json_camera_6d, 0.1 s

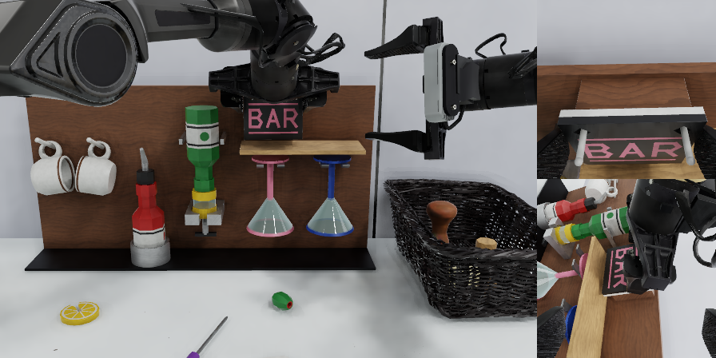R 132 -104 681, -84 2 54, -1 -100 2, 95. L 7 -107 767, -1 25 97, 100 1 1, 84. Camera 355, 0 -96 -28
{"right": {"position": [0.132, -0.104, 0.681], "rotation": [-0.543, -0.012, -0.840, -0.006, -1.000, 0.018], "gripper": 0.095}, "left": {"position": [0.007, -0.107, 0.767], "rotation": [0.004, -0.969, 0.246, 1.000, 0.006, 0.006], "gripper": 0.084}}

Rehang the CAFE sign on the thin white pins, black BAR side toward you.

{"right": {"position": [0.132, -0.104, 0.681], "rotation": [-0.543, -0.012, -0.840, -0.006, -1.000, 0.018], "gripper": 0.096}, "left": {"position": [0.006, -0.105, 0.768], "rotation": [0.005, -0.971, 0.240, 1.000, 0.007, 0.007], "gripper": 0.095}}
